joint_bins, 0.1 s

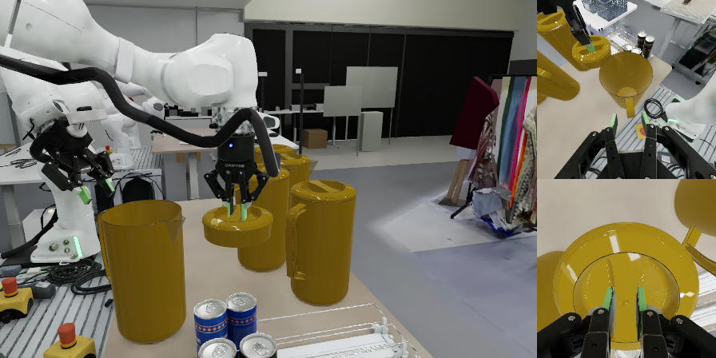R joints 28 -12 -9 -122 -2 111 -44, 472 -254 235, -1 -1 -100, 91 -41 0, 21. L joints -12 -25 -60 -133 0 155 -33, 194 -170 268, 47 -44 -77, -68 -74 0, 51. Camera 352 -964 503, 24 93 -26, 97 -25 0

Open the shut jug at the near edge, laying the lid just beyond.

128 133 128 119 129 143 128 0 115 123 145 125 121 122 143 151
